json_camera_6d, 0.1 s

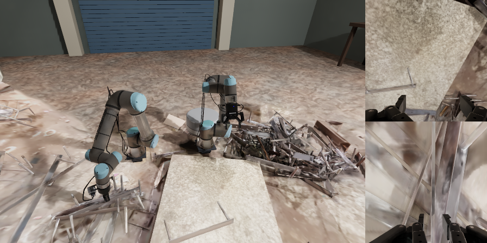R -495 497 1293, -16 75 64, -50 -62 60, 34. L 324 49 1288, 8 99 6, 99 -9 13, 87. Camera 1206, 0 -85 -53
{"right": {"position": [-0.495, 0.497, 1.293], "rotation": [-0.849, 0.228, -0.476, -0.503, -0.622, 0.600], "gripper": 0.034}, "left": {"position": [0.324, 0.049, 1.288], "rotation": [-0.130, -0.046, 0.990, 0.988, -0.091, 0.125], "gripper": 0.087}}

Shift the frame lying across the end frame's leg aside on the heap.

{"right": {"position": [-0.500, 0.518, 1.314], "rotation": [-0.847, 0.224, -0.483, -0.509, -0.605, 0.612], "gripper": 0.034}, "left": {"position": [0.324, 0.049, 1.288], "rotation": [-0.130, -0.046, 0.990, 0.988, -0.091, 0.126], "gripper": 0.088}}
